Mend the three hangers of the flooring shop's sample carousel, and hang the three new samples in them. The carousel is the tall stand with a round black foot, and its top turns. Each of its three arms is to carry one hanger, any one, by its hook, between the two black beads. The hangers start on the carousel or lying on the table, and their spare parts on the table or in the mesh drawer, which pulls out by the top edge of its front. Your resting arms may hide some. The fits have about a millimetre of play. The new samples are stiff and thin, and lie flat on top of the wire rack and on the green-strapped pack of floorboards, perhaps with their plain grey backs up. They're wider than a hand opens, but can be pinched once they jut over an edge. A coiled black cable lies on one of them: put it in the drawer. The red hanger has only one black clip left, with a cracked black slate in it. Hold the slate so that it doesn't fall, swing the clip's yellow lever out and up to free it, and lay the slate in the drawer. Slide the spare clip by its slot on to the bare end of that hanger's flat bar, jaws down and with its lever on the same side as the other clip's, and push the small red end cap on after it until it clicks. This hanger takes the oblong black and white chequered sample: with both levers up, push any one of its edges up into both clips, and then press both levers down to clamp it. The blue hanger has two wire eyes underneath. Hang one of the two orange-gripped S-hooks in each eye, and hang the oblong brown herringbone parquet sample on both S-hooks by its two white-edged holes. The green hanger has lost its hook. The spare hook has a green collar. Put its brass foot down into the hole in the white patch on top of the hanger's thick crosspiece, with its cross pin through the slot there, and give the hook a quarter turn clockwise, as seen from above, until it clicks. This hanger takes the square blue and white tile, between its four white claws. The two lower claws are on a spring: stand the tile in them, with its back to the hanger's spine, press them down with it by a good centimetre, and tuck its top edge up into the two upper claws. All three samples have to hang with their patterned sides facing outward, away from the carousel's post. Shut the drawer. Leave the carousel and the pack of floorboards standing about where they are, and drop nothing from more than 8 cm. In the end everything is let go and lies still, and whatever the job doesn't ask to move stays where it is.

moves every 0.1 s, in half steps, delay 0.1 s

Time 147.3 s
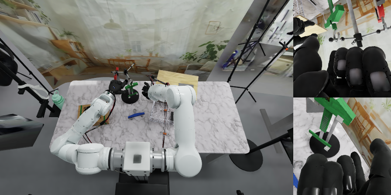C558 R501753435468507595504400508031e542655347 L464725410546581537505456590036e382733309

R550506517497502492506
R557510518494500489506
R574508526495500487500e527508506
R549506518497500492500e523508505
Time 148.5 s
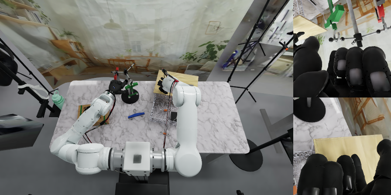C558 R534757446471522593479404517045e549659349 L464725410546581537505456590036e382733309

R547506514495500487500
R560508518494500483500
R574508523495502479500e485522510
R549504515497502486500e480516506
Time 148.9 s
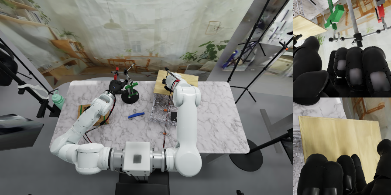C558 R546758449475529592469407520045e549662351 L464725410546581537505456590036e382733309

R544504514495500485500
R559506516494500480500
R571508520495502476500
R547506514497502486500
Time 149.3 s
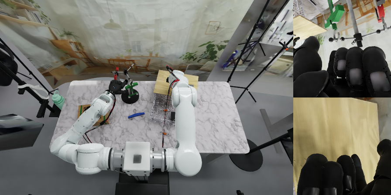C558 R557759452479535591457413524045e547667352 L464725410546581537505456590036e382733309

R546506513495500485500
R556504514495498479500e485532510
R560504515496498477500e482534511
R541504511497498483500
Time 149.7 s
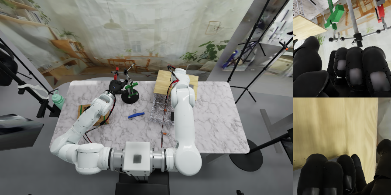C558 R567760455484540590447419526045e547672354 L464725410546581537505456590036e382733309

R533504509497498486500
R529504508498496487500
R528504505497496489500
R524504503497498492500e486522503
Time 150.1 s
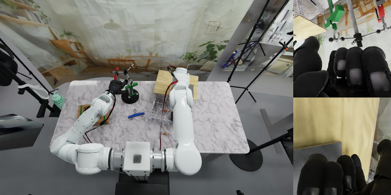C558 R573760456485543589439425526045e546676355 L464725410546581537505456590036e382733309

R519502504498498493500e482520505
R516500504498496490500
R514500502498498493500
R513502504498498493500
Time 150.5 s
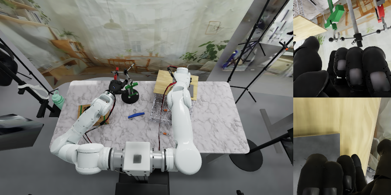C558 R576760457486544589436428526045e545679356 L464725410546581537505456590036e382733309

R514504502498498493500
R510502501
Re492508500
Re490508502
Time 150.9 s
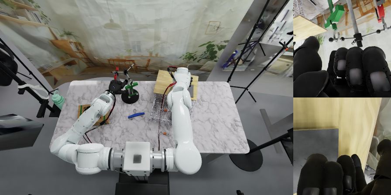C558 R578760458487545588434429526045e545680356 L464725410546581537505456590036e382733309

hold
hold
R496502499
hold
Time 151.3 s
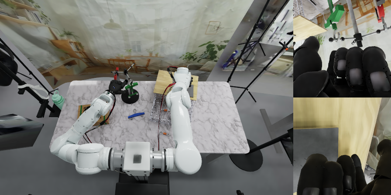C558 R578761458487545588433430526045e544681356 L464725410546581537505456590036e382733309

hold
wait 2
R500520497
R498536493
R500542494
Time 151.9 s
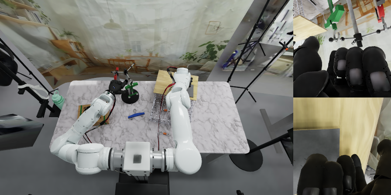C558 R578764457487545588433430526045e544682356 L464725410546581537505456590036e382733309

R500534497
R500518494
R501504487
R497498480
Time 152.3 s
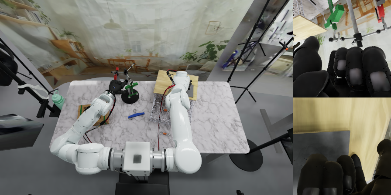C558 R578769455487545588433430526045e543683356 L464725410546581537505456590036e382733309

R495496476e472478495
R493498466e466472493
R499498458
R497498453
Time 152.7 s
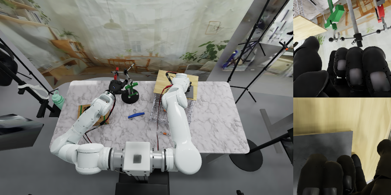C558 R577768449486545588433430525045e538678355 L464725410546581537505456590036e382733309

R496498455
R495500465
R496500475
R501472487500504506500
